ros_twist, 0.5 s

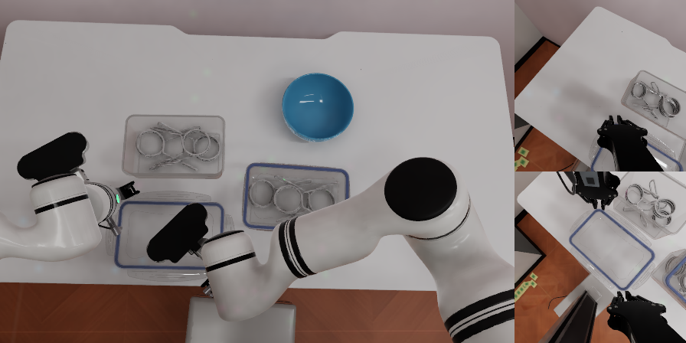R 171 30 60, 0 7 -100, 72 -70 -5, 13. L 304 233 64, 22 11 -97, 52 -85 2, 15. Camera 160 -8 846, 25 -2 -97, 2 -100 3

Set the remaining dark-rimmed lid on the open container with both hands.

right_twist: {linear: {x: 0.055, y: 0.000, z: 0.072}, angular: {x: 0.00, y: 0.00, z: 0.00}}
right_gripper: {position: 0.013}
left_twist: {linear: {x: 0.055, y: 0.002, z: 0.070}, angular: {x: 0.01, y: -0.01, z: 0.01}}
left_gripper: {position: 0.014}
